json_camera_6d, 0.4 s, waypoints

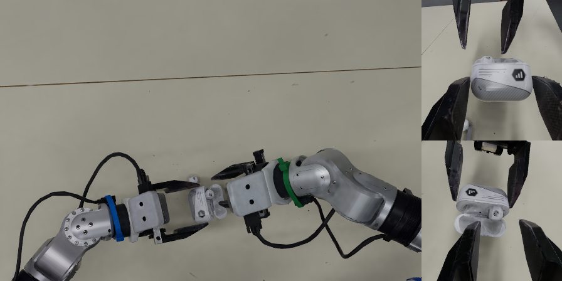R 16 75 822, -76 19 62, -28 -96 -5, 32. L -21 100 836, 93 -14 34, 21 96 -17, 54. Camera 940, 0 -28 -96
{"right": {"position": [0.016, 0.075, 0.822], "rotation": [-0.584, 0.213, -0.783, -0.281, -0.958, -0.051], "gripper": 0.032}, "left": {"position": [-0.021, 0.100, 0.836], "rotation": [0.306, -0.228, -0.924, 0.212, 0.963, -0.168], "gripper": 0.054}}

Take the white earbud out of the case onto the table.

{"right": {"position": [0.004, 0.080, 0.827], "rotation": [-0.564, 0.203, -0.801, -0.282, -0.958, -0.044], "gripper": 0.026}, "left": {"position": [-0.021, 0.100, 0.836], "rotation": [0.306, -0.228, -0.924, 0.212, 0.963, -0.168], "gripper": 0.012}}
